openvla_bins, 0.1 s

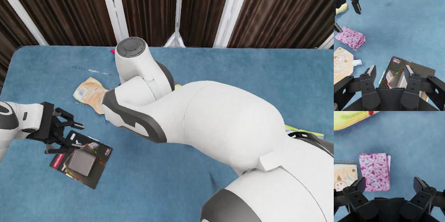R -96 -22 868, -4 39 92, 86 48 -17, 85. L -279 80 764, 59 29 75, 0 93 -36, 52. Camera 874, 1 -36 -93

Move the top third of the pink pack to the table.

125 127 129 128 128 126 255 128 128 128 128 128 128 155
